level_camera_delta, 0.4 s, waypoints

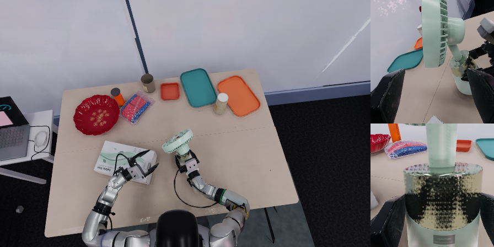R -26 1000 285, -44 10 89, 90 2 44, 68. L -152 874 232, 80 9 60, 50 46 -73, 64. Camera 1076, -1 91 41, 100 1 0

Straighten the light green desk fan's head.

R482504500504500501459 L501500501500500500501
